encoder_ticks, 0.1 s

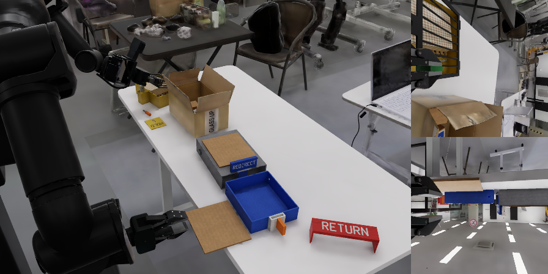R joints -9 -49 89 -109 -2 60 -85, 259 -234 53, 100 -5 1, -1 0 100, 31. L joints -45 80 -98 -107 85 -29 41, 432 444 108, 83 23 -51, 27 -96 1, 8. Camera 39 -869 761, 34 75 -56, 91 -42 0
1943,1489,3056,808,2023,2726,1076,31,1540,2960,931,831,3019,1716,2511,8

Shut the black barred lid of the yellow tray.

1943,1489,3056,808,2023,2726,1076,30,1555,2943,921,850,3013,1698,2512,2
